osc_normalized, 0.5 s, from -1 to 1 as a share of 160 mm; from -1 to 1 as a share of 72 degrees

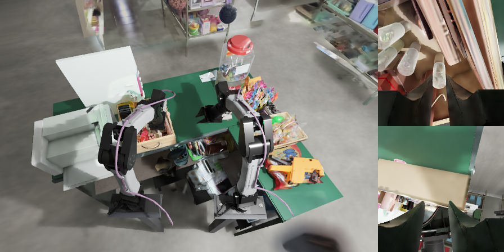R 388 -47 118, 14 45 -88, -95 -20 -25, 32. L 344 155 79, 34 -3 -94, -8 -100 1, 17. Camera -175 13 937, 54 -1 -84, 1 -100 2

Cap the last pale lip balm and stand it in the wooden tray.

[0.000, 0.000, 0.000, 0.000, 0.000, 0.000, 0.27, 0.000, -0.003, -0.007, 0.000, 0.000, -0.007, 0.27]
